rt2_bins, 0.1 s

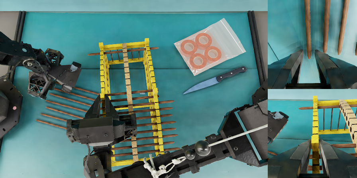R -4 85 190, 95 11 -31, 10 -99 -3, 9. L 101 276 15, 0 1 -100, -96 28 0, 15. Camera -135 6 694, 29 1 -96, 0 -100 -1

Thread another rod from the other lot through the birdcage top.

0 128 128 128 128 128 128 255 128 128 127 128 128 128 189
